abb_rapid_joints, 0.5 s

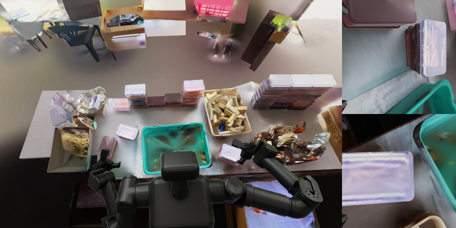R joints 100 -70 -72 -130 -22 37 47, 241 -447 216, 9 17 -98, 89 -45 0, 107. L joints 31 12 36 -127 -25 46 -72, 265 440 162, 53 -23 -82, -38 -92 1, 107. Camera -41 34 1436, 46 -2 -89, -5 -100 -1
T_ROB_R: MoveAbsJ [99.5,-70.0,-71.7,-130.0,-21.9,37.2,47.3], vmax, fine, tool0;
T_ROB_R: g_MoveTo 106.6;
T_ROB_L: MoveAbsJ [30.9,11.9,36.3,-127.3,-24.9,46.1,-71.8], vmax, fine, tool0;
T_ROB_L: g_MoveTo 106.6;

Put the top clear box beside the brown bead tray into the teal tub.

T_ROB_L: MoveAbsJ [34.6,26.6,34.5,-120.9,-7.3,45.6,-62.0], vmax, fine, tool0;
